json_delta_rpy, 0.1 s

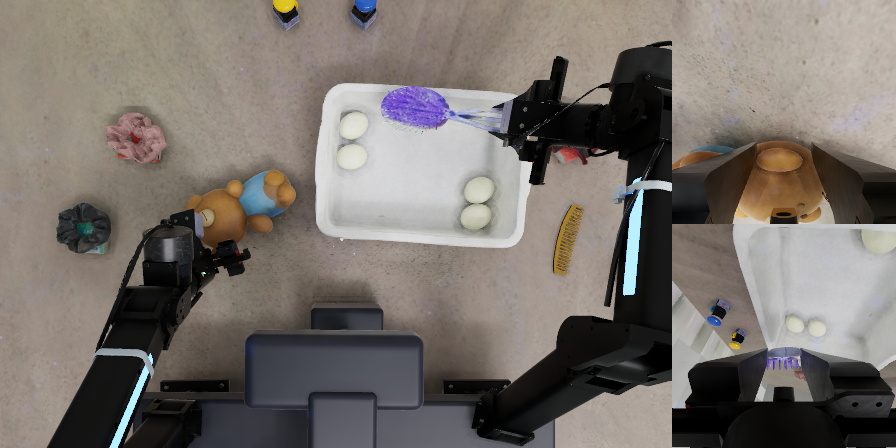R 479 -241 198, 25 61 -75, -97 10 -24, 35. L 267 212 55, 26 -17 -95, -25 94 -24, 52. Camera 304 16 853, 2 -1 -100, 1 -100 2

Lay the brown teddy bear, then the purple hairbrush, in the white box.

{"right": {"grip": 0.00}, "left": {"position": {"x": 0.2, "y": -0.2, "z": 0.3}}}
